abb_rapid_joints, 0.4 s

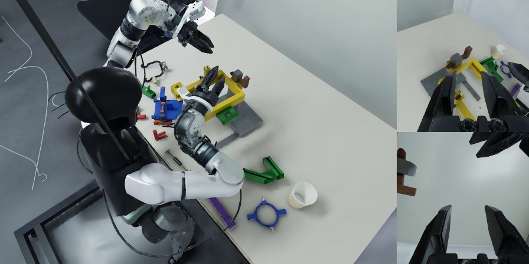R joints -82 -51 68 -44 -83 66 60, 322 -29 335, 92 33 23, -33 29 90, 39. L joints -117 52 -37 39 -56 82 -45, 370 65 345, 49 -72 -49, -73 -65 22, 30. Camera -35 -357 824, 34 40 -85, 76 -65 0
T_ROB_R: MoveAbsJ [-81.8,-50.8,67.9,-44.4,-83.5,66.2,59.9], vmax, fine, tool0;
T_ROB_R: g_MoveTo 38.5;
T_ROB_L: MoveAbsJ [-116.8,51.9,-37.4,38.9,-55.7,81.7,-44.6], vmax, fine, tool0;
T_ROB_L: g_MoveTo 30.0;

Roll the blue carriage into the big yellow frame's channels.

T_ROB_R: MoveAbsJ [-89.0,-35.3,70.7,-49.3,-83.8,61.1,67.1], vmax, fine, tool0;
T_ROB_R: g_MoveTo 39.0;
T_ROB_L: g_MoveTo 30.7;
